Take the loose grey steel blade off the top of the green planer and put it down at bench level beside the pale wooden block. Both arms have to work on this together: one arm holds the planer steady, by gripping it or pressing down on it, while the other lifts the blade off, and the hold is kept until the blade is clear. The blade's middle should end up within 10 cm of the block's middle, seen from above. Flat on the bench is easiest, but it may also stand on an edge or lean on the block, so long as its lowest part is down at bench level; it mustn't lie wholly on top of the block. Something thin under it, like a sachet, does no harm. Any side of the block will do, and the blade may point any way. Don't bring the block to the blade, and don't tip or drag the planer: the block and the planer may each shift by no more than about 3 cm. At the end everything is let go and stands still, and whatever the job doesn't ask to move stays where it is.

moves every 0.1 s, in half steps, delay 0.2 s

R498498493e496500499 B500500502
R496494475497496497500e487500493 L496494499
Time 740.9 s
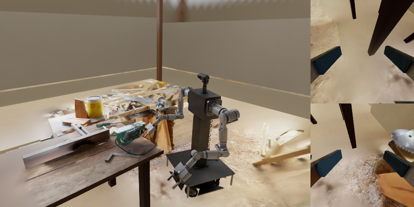C519 R459801794427564476466497594094e582752837 L534805597430567475464498593094e656753636 E500528

R492488451491492495500e474498484 L496494499
R489478424487490493500e460496475 L496496499
R487468398486486491500e446492466 L496498499
R489454375485482488500e434486458
R495438358483478488500e426480452
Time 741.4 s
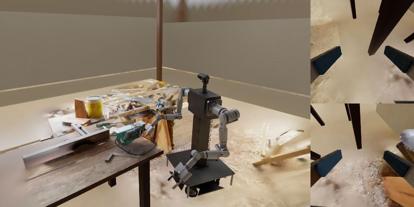C519 R457797778433566466459506591094e573751832 L534805597430567475464498593094e656753636 E500528

R502422346483472488500e419470448
R513404337483466488500e412460443
R529388336488460487500e408448442
R544372340491456488500e405436439
R559362353494454492500e410424438
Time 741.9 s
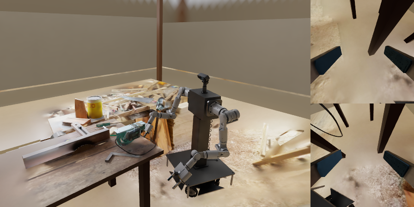C519 R460775735457567440437525574094e551741818 L534805597430567475464498593094e656753636 E500528

R576356370499450496500e415414440
R591358392505448498500e421402442
R599360419511448500500e426390444
R604366446516448503500e438382448
R605376474521450507500e448376454
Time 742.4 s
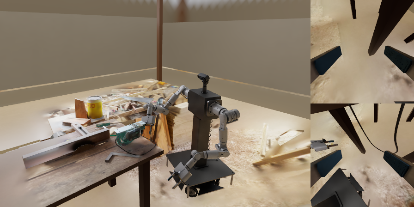C519 R483738703493571430412529538094e529716801 L534805597430567475464498593094e656753636 E500528

R600386500526454509500e460372458
R592396522530458511500e471370462
R581406540531462513500e484372469
R570414555533466514500e494376475
R558418563534470517500e504380478
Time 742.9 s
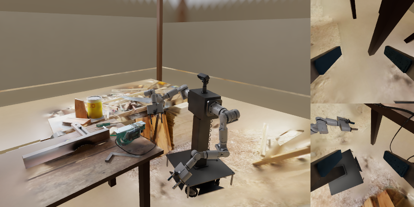C519 R510709704512587453401516504094e519683790 L534805597430567475464498593094e656753636 E500528

R550424569533476516500e512390483
R541428570531482515500e517400487
R533436567529486513500e520410490
R527442561528490512500e524422494
R522450552521492512500e523436495
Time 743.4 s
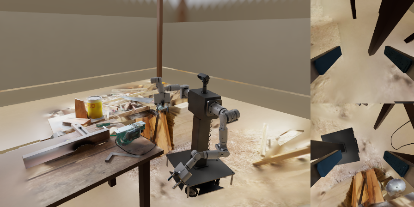C519 R523689723506599485401504486094e522655785 L534805597430567475464498593094e656753636 E500528

R517460542516494508500e518452498
R513470530513498507500e513466498
R507484515507498505500e509482499
R502496505e502496501
hold
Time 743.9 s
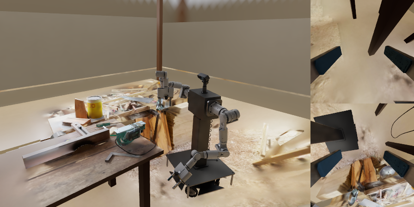C519 R527679733498600500402499483094e526642784 L534805597430567475464498593094e656753636 E500528

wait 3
B505499504
B510499508
B515499511
B518498513
B519498514
B519498514
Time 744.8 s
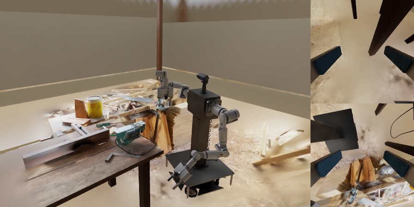C519 R524679731499600500402499481094e523641782 L533805594431567474463498593094e655753636 E500528

B519498514
B518498515
B518498515
B518498515
B519498514
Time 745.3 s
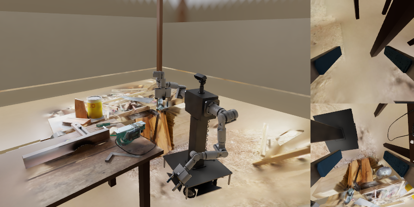C519 R518679726499600500403499477094e515641777 L532805590432567471459498591094e652753635 E500528

B519498514
B519498515
B519498515
B518498515
B518498514
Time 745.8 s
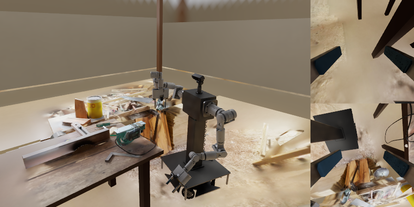C519 R513679721499600500403499474094e508641771 L531805585433567469456498590094e649753634 E500528

B518498514
B519498514
B519498515
B519498515
B519499515
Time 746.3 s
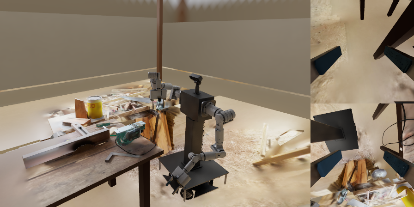C519 R507679715499600500404499471094e501641766 L530805580434567467453498588094e647753634 E500528

B519499515
B519499514
B519499514
B518499514
B518499515
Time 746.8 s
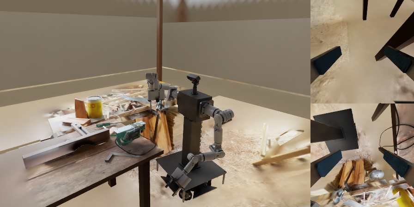C519 R502679710499600500405499467094e494641760 L529805575435567464450498587094e644753633 E500528

B518499515
B519499515
B519499515
B519500514
B519500514
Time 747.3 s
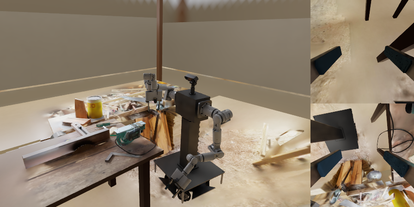C519 R497679704499600500407499464094e487641754 L529805570436567462447498585094e642753632 E500528

B519500514
B519499515
B519499515
B519499515
B519499514
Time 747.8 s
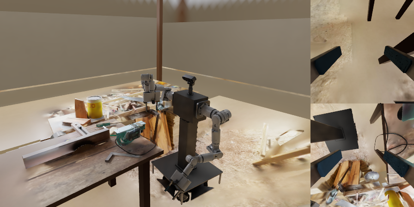C519 R492679697499600500408499461094e480641747 L529805565437567460444498583094e639753631 E500528

B519499514
B519499514
B518499515
B518499515
B518499515
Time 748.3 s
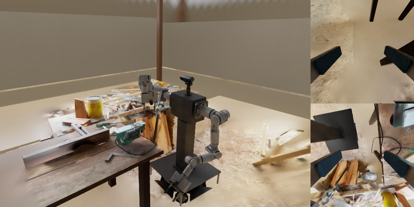C519 R487679691499600500409499458094e474641740 L528805561439567458442498581094e636753630 E500528

B519500515
B519500514
B519500514
B519499514
B519499515
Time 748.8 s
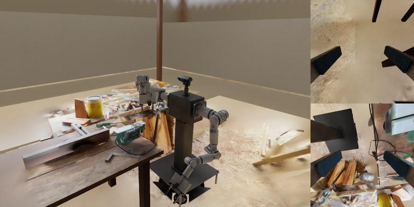C519 R483679685499600500411499455094e468641733 L528805556440567456439498579094e634753628 E500528

B519499515
B519499515
B519499515
B519499515
B519499515
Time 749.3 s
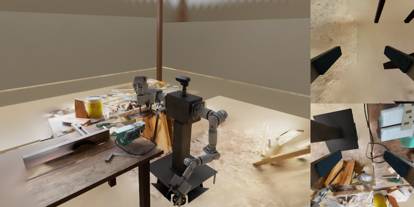C519 R478679678499600500412499452094e462641726 L529805551442567454436498577094e632753627 E500528

B519499514
B519499514
B519499514
B519499515
B519499515
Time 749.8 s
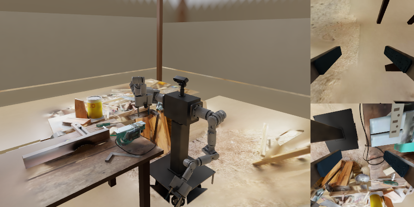C519 R474679672499600500414499449094e456641719 L529805546444567452434498575094e629753626 E500528

B518499515
B518499514
B518499514
B519500514
B519500515
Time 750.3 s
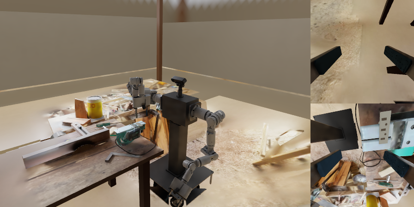C519 R471679665499600500416499446094e451641711 L529805541445567450431498572094e627753624 E500528

B519499515
B519499515
B519499515
B519499515
B519499515
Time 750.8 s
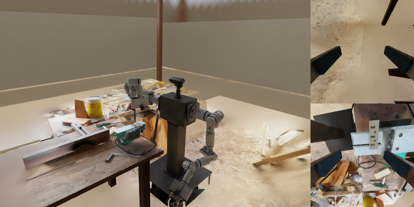C519 R467679658499600500418499443094e446641704 L530805536447567448429498570094e625753623 E500528

B519499514
B519499514
B519499514
B514499510
B509500507
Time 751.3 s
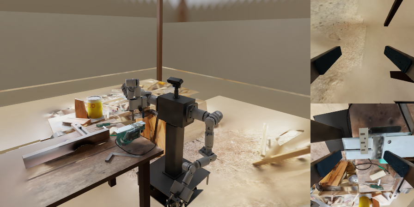C519 R464679650499600500420499440094e441641697 L531805531449567446426498567094e623753621 E500528

hold
hold
hold
hold
hold
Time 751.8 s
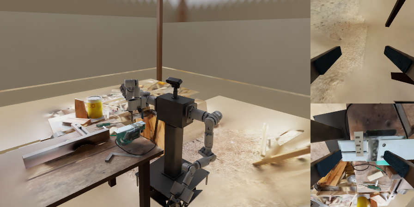C519 R463679648499600500421499439094e439641693 L532805529449567446425498567094e621753619 E500528

L490492498503498503500e496500496
L458468496508496514500e481498482
L417434493515492527500e461496468
L381398493523490539500e442492450
L353362501530494546500e426482435
L334328516535498552500e412472426
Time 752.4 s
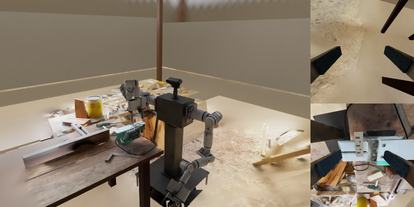C519 R463679648499600500421499439094e439641693 L516792528440563450424476560094e613751612 E500528

L326296534541502555500e404458420
L331270559545510551500e400444416
L347252588547518547500e400428416
L370244613544524541500e405416422
L402252635539530532500e412406429
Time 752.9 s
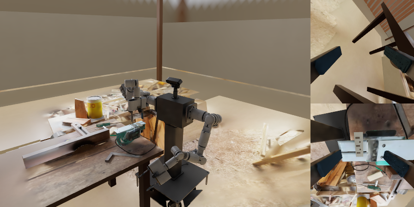C519 R463679648499600500421499439094e439641693 L471736541413542476451423540094e590738593 E500528

L434270652535534522500e420398438
L464298660529534514500e428396447
L489330652520532506500e442400458
L508366638514530500500e452408469
L516400614510524499500e465422478
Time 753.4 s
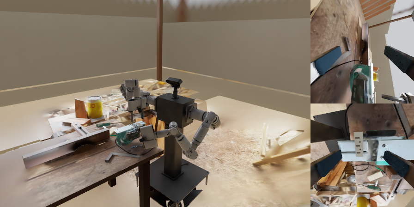C519 R463679648499600500421499439094e439641693 L455678581405527514476405522094e570714577 E500528

L517434585506518497500e478442485
L513466549502510496500e488464493
L505488517e494486497
L500498503
hold
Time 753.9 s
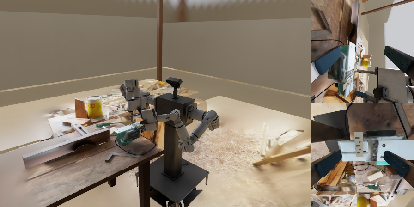C519 R463679648499600500421499439094e439641693 L458662601408528529477405520094e563700572 E500528

hold
hold
R500502500500500500491 L493504510500502500470
R503502500500500500491 L484508515500502497470
R503504500 L482510516500502494481
R503504500e491482514 L482510516500504494494e499482490
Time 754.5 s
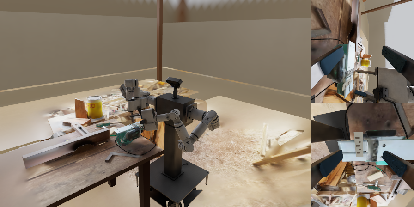C519 R463679648499600500421499439087e439640693 L456663602409529530476405520071e562698573 E500528

R503504500500500500489e488476517 L481510518500504494467e500478486
R501502499500498500489 L482510516499504493468
R501504499500498500495 L484512518499504493479
R503504500 L482510519500504494493
R504504499500500500488e494486511 L482510519502504493469
